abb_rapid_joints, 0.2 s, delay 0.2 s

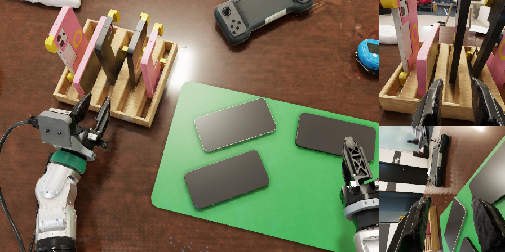R joints -7 -16 -19 -8 97 35 -12, 329 -196 102, 94 26 -23, -16 -26 -95, 44. L joints -8 15 22 12 -15 -6 -27, 340 244 66, 99 -10 -6, -10 -100 3, 33. Camera 120 25 705, 31 7 -95, 22 -98 0
T_ROB_R: MoveAbsJ [-6.8,-16.3,-19.3,-7.5,96.9,35.3,-12.4], vmax, fine, tool0;
T_ROB_R: g_MoveTo 44.4;
T_ROB_L: MoveAbsJ [-8.3,15.1,22.2,11.8,-14.8,-6.1,-26.6], vmax, fine, tool0;
T_ROB_L: g_MoveTo 33.5;

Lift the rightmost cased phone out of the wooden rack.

T_ROB_R: MoveAbsJ [-8.0,-15.5,-23.9,-6.3,95.6,41.6,-9.7], vmax, fine, tool0;
T_ROB_R: g_MoveTo 45.5;
T_ROB_L: MoveAbsJ [-2.7,14.0,23.6,5.0,-16.9,-7.2,-27.8], vmax, fine, tool0;
T_ROB_L: g_MoveTo 36.2;
